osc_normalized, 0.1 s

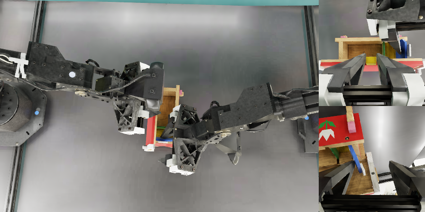R -103 9 120, -16 48 -86, -98 4 20, 55. L -13 34 171, -2 -61 -79, -100 3 0, 16. Camera -173 14 812, 25 2 -97, 3 -100 -1

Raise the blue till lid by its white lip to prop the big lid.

[0.001, -0.002, 0.001, 0.000, 0.000, 0.000, -0.85, 0.000, 0.000, 0.000, 0.000, 0.000, 0.000, 0.56]
